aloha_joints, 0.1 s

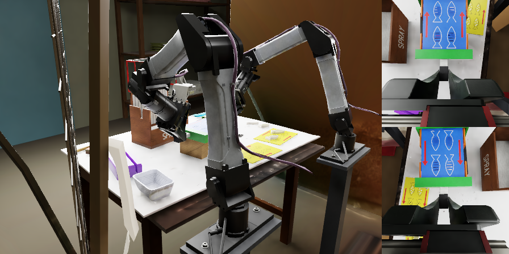R joints 15 110 81 -46 -51 -71, 353 -102 100, -4 79 -61, 100 5 1, 22. L joints -9 101 70 -43 49 69, 335 147 102, 6 -78 -63, -100 -8 0, 22. Camera -345 777 427, 68 -67 -31, -71 -71 -1
[-0.161, 1.757, 1.226, -0.757, 0.856, 1.206, 0.25, 0.257, 1.912, 1.412, -0.809, -0.882, -1.243, 0.25]

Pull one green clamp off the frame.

[-0.165, 1.749, 1.219, -0.763, 0.845, 1.206, 0.08, 0.262, 1.902, 1.404, -0.814, -0.871, -1.236, 0.09]
